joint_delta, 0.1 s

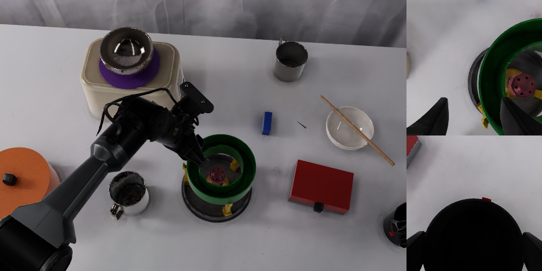R joints -53 91 -41 43 40 -92, 269 -433 71, 47 14 -87, 26 -96 -1, 86. L joints -31 104 -89 -9 57 21, 380 61 183, 28 -28 -92, -72 -70 -1, 46. Camera 5 6 981, 43 3 -90, 7 -100 0

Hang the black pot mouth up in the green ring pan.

R518449487461530558459 L560484523461522646501
